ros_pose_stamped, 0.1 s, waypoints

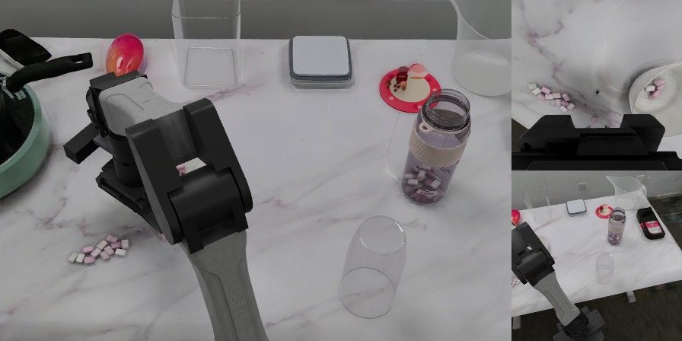R 340 44 34, 1 0 -100, 57 -82 0, 28. Camera -285 103 941, 59 -19 -79, -31 -95 0
pose: {position: {x: 0.3403, y: 0.0443, z: 0.0337}, orientation: {x: -0.955, y: -0.298, z: -0.004, w: 0.001}}
gripper: {position: 0.0283}

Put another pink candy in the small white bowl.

pose: {position: {x: 0.3355, y: 0.0503, z: 0.0166}, orientation: {x: -0.961, y: -0.277, z: 0.007, w: 0.002}}
gripper: {position: 0.0287}
